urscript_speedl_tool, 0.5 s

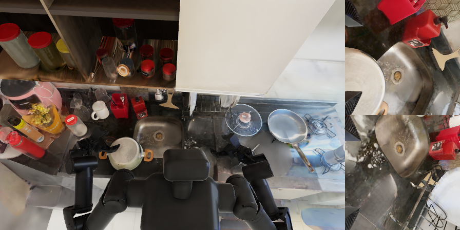R 271 1106 444, -50 65 57, 72 -5 69, 103. L -323 1117 467, 47 71 52, 68 8 -72, 103. Camera 1271, 2 87 49, 100 -2 0

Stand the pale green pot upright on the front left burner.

speedl(in_tool([0.045, -0.098, 0.068, 0.19, -0.03, -0.16]), a=5) # right
rq_move(0) # right
speedl(in_tool([-0.034, -0.012, -0.012, -0.15, -0.09, 0.20]), a=5) # left
rq_move(0) # left
